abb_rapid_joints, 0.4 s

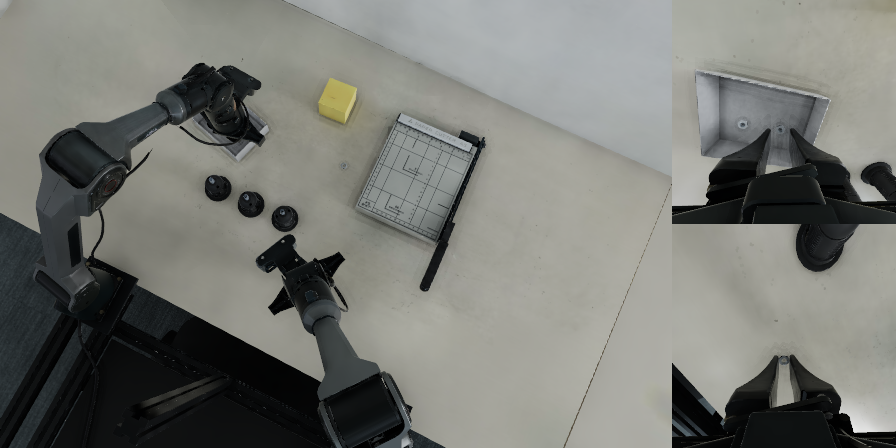R joints 52 99 -48 1 37 -13, 187 -65 36, 6 7 -100, 89 -45 2, 12. L joints -13 123 -84 0 55 -6, 402 210 31, 1 0 -100, -11 -99 0, 22. Camera 130 -156 1101, 17 8 -98, 43 -90 0
T_ROB_R: MoveAbsJ [51.7,99.4,-48.3,0.6,36.7,-13.1], vmax, fine, tool0;
T_ROB_R: g_MoveTo 12.0;
T_ROB_L: MoveAbsJ [-13.4,123.0,-84.1,-0.5,55.0,-5.7], vmax, fine, tool0;
T_ROB_L: g_MoveTo 21.9;

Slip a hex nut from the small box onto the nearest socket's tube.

T_ROB_R: MoveAbsJ [51.9,98.4,-55.3,0.1,34.3,-6.4], vmax, fine, tool0;
T_ROB_R: g_MoveTo 0.0;
T_ROB_L: MoveAbsJ [-13.4,124.6,-83.0,-0.5,52.1,-4.2], vmax, fine, tool0;
T_ROB_L: g_MoveTo 20.8;
